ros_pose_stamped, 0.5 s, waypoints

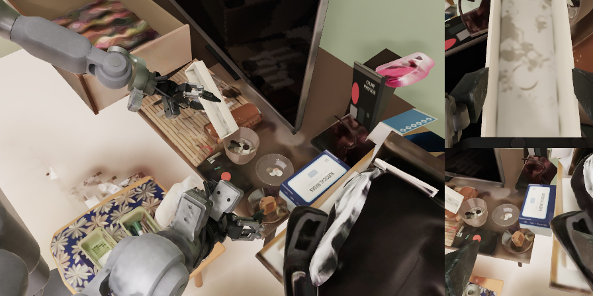R 425 -344 375, 79 20 -58, 25 -97 1, 88. L 660 9 199, 67 -54 -51, -16 56 -81, 69. Camera 142 -593 1037, 41 44 -80, 73 -68 0
right_pose: {position: {x: 0.4251, y: -0.3443, z: 0.3749}, orientation: {x: -0.881, y: -0.112, z: -0.456, w: 0.053}}
right_gripper: {position: 0.0882}
left_pose: {position: {x: 0.6600, y: 0.0093, z: 0.1994}, orientation: {x: -0.233, y: 0.836, z: -0.404, w: 0.288}}
left_gripper: {position: 0.0689}

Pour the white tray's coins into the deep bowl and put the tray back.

left_pose: {position: {x: 0.6439, y: 0.0527, z: 0.1879}, orientation: {x: -0.418, y: 0.827, z: -0.364, w: 0.095}}
left_gripper: {position: 0.0505}
